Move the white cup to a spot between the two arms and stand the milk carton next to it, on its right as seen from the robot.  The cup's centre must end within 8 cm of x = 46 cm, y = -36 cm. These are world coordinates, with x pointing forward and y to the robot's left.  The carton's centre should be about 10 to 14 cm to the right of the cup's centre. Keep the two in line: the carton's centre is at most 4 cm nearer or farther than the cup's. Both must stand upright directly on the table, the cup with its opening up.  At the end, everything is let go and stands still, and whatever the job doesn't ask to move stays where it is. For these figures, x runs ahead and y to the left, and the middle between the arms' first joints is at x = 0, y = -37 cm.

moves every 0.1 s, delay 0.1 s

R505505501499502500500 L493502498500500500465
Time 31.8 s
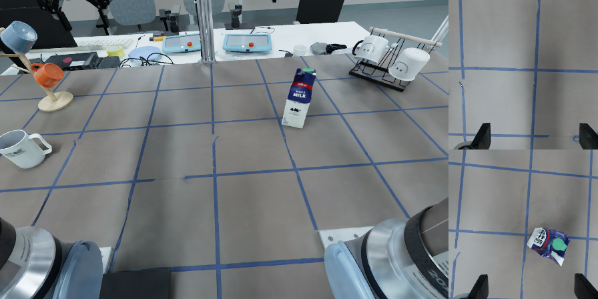C549 R538542396506598517599492514087 L416553390502600497600498510088

R510509502499504501500 L487504496500500500465
R518518503498507502500 L472509491500500500465
R524525505497510502500 L459513488
R527530505496513503500 L442519483501501501477
R529533506496516503500 L428524478501501501492
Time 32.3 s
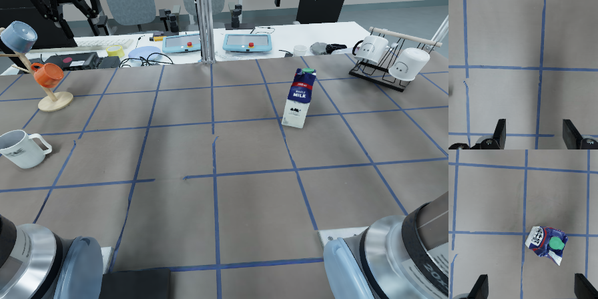C549 R542546397506599515599493509087 L410555388503600497600498510057

R530535505495518504500 L414530474
R529537505495519504500 L405534471
R528539505495520504500 L399538469
R527540505495520504500 L396541468501501501500
R525541505495520504500 L396544467
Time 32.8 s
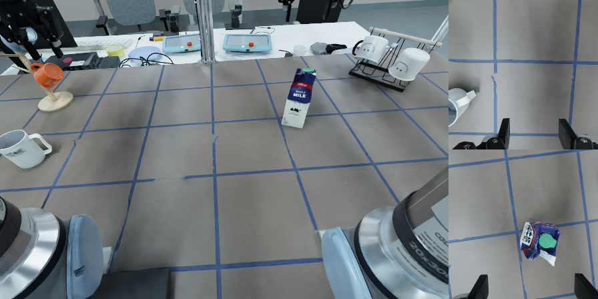C549 R550556399504600509600496491087 L385564379502600498600498509053

R523542504495519504500 L396547467
R521543504495518504500 L397551467501501501500
R519544503495517504500 L399555467
R515541502496514503500 L405559470501501501500
R512537502496512503500 L411562471
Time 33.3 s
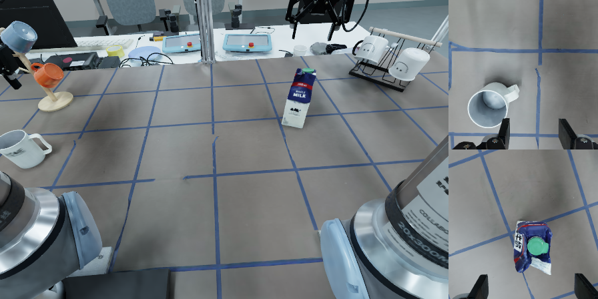C549 R557569400502600503596499472087 L355579369501600499600499508053

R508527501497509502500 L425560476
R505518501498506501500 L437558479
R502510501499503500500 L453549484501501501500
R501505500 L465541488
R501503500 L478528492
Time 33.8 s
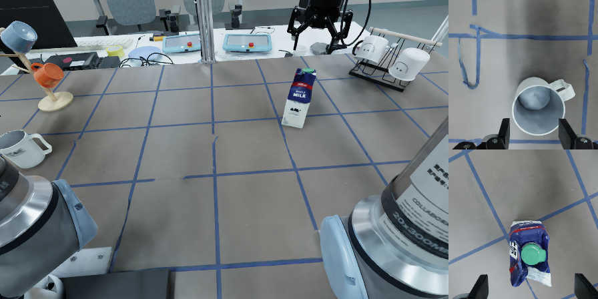C549 R559576401500600500593500464087 L333596361500600499600500507053

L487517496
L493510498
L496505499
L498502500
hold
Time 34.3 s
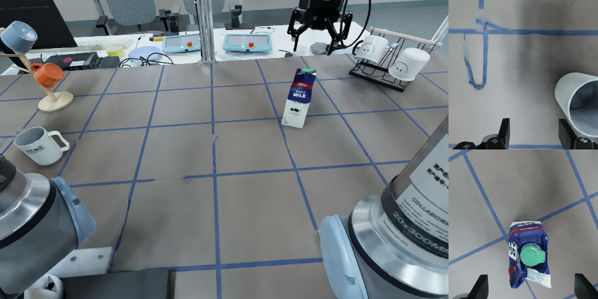C549 R560577401500600500593500464087 L329602359500600500600500507053

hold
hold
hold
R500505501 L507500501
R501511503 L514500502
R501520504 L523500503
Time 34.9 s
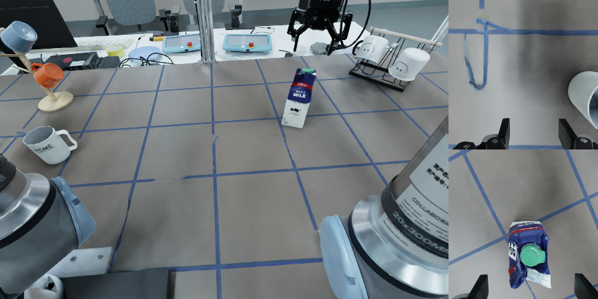C549 R560577401500600500593500464087 L329602359500600500600500507053

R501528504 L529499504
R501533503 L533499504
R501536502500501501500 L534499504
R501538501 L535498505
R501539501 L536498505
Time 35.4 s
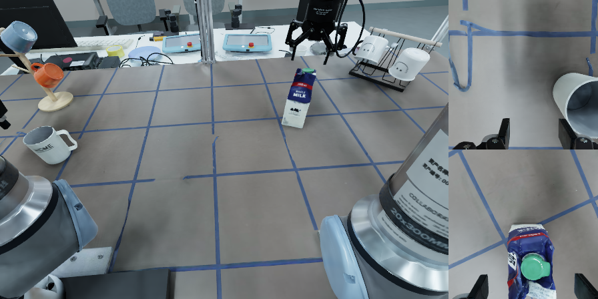C549 R560585402500600500593500464087 L337602361500600500600500507053

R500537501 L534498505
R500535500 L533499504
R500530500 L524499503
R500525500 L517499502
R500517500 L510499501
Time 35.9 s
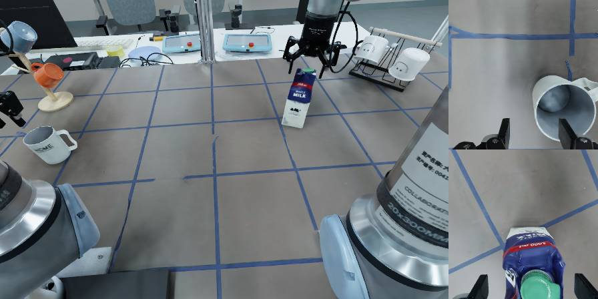C549 R560596402500600500593500463087 L347602363500600500600500506053

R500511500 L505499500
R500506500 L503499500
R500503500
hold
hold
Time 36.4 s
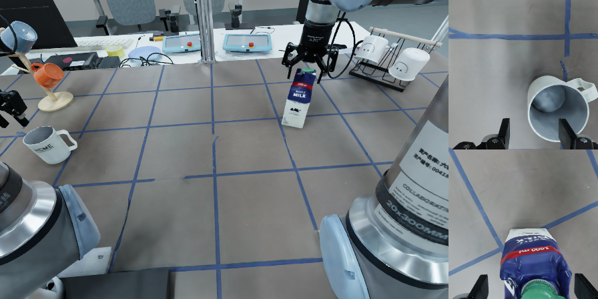C549 R560600402500600500593500463087 L348602363500600500600500507053

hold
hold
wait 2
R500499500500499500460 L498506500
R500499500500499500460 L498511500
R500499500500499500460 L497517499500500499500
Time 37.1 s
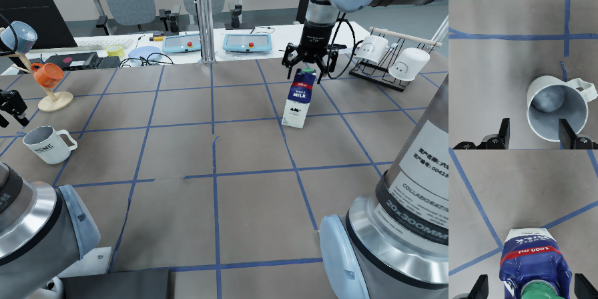C549 R560600402500600500593500463087 L349602363500600500600500507053

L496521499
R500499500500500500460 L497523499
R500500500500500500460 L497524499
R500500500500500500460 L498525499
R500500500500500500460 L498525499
